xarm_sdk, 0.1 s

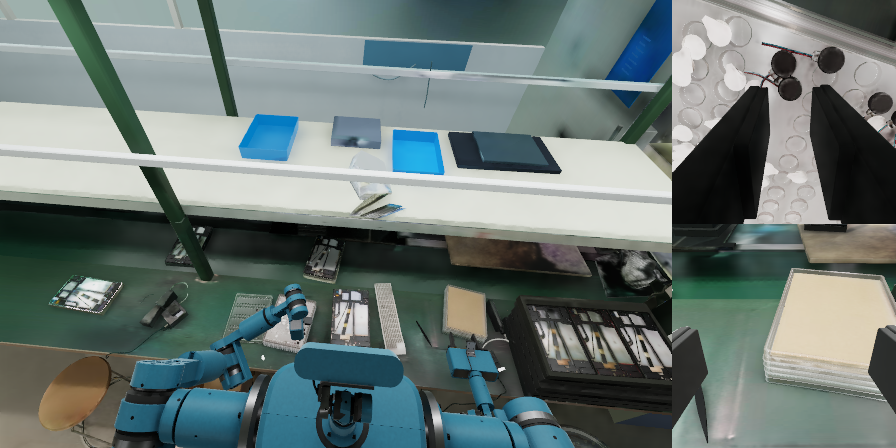R 387 -429 140, 94 -2 -34, -2 -100 2, 72. L 398 184 54, -1 0 -100, -98 -18 1, 18. Camera -111 16 1252, 67 4 -74, 8 -100 2
right.set_servo_cartesian([387.1, -429.2, 140.3, 176.7, -70.3, 2.2])
right.set_gripper_position(850)
left.set_servo_cartesian([397.8, 184.2, 53.9, 179.6, 0.3, -79.6])
left.set_gripper_position(209)

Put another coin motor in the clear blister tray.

right.set_servo_cartesian([387.1, -429.1, 140.3, 176.5, -70.3, 2.4])
left.set_gripper_position(190)
